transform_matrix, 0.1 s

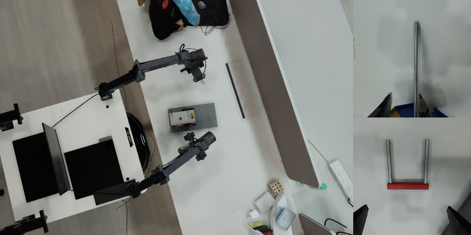R 413 -166 70, -14 -2 -99, -21 98 0, 89. L 573 273 94, 35 -8 -93, -93 -11 -34, 35. Camera 334 -94 1469, 3 9 -100, 95 -30 0
right matrix: -0.968 -0.208 -0.137 0.413 -0.207 0.978 -0.025 -0.166 0.140 0.005 -0.990 0.070; gripper: 0.089
left matrix: 0.072 -0.935 0.348 0.573 -0.991 -0.106 -0.078 0.273 0.110 -0.339 -0.934 0.094; gripper: 0.035

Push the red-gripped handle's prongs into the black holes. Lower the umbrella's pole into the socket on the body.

right matrix: -0.968 -0.208 -0.138 0.413 -0.207 0.978 -0.024 -0.166 0.140 0.005 -0.990 0.069; gripper: 0.090
left matrix: 0.074 -0.941 0.331 0.571 -0.992 -0.104 -0.075 0.274 0.105 -0.323 -0.941 0.088; gripper: 0.036
